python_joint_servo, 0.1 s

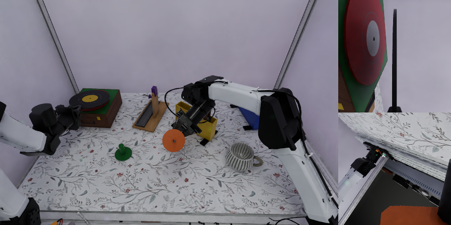R joints 39 137 125 -79 -63 49, 269 6 160, -58 69 -43, -43 -71 -56, 20. L joints 4 95 30 58 11 -88, 441 398 158, 98 -12 -15, 15 -4 99, 3. Camera -166 -6 654, 76 3 -65, 3 -100 -2
right.servo_j([0.675, 2.391, 2.181, -1.378, -1.104, 0.848])
right.gripper.move(0.020)
left.servo_j([0.066, 1.663, 0.523, 1.007, 0.196, -1.533])
left.gripper.move(0.003)

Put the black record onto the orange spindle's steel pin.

right.gripper.move(0.000)
left.servo_j([0.024, 1.393, 0.490, 0.825, 0.335, -1.443])
left.gripper.move(0.000)
